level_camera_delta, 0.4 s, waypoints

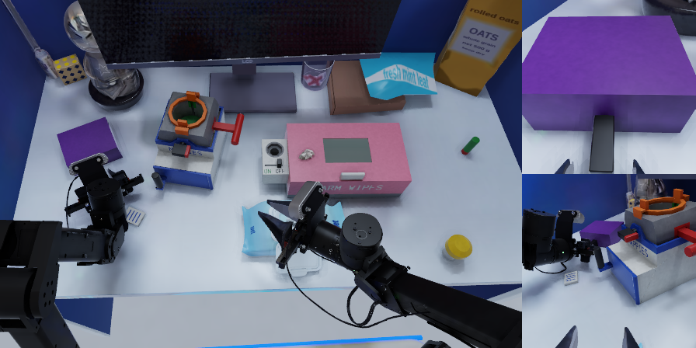R 29 690 287, -84 16 52, 54 21 81, 29. L -350 831 425, -42 42 80, 89 0 46, 38. Camera 851, 2 89 46, 100 -2 0

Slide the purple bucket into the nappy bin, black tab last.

R500500500500500500499 L495503511501501500501
